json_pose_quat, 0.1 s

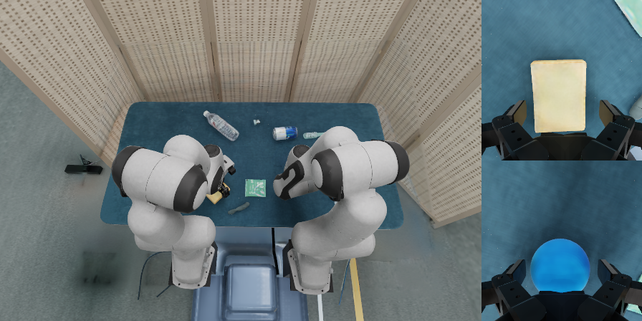R 311 -172 27, 0 1 -100, -39 92 1, 85. L 270 162 43, -8 0 -100, -70 -72 5, 85. Camera -181 22 1218, 46 3 -89, 4 -100 -1
{"right": {"position": [0.311, -0.172, 0.027], "rotation": [0.002, -0.197, 0.980, 0.004], "gripper": 0.085}, "left": {"position": [0.270, 0.162, 0.043], "rotation": [0.012, 0.925, -0.377, -0.036], "gripper": 0.085}}

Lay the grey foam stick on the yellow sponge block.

{"right": {"position": [0.309, -0.174, 0.037], "rotation": [-0.001, -0.200, 0.980, 0.003]}, "left": {"position": [0.265, 0.132, 0.085], "rotation": [-0.006, 0.910, -0.413, -0.033]}}
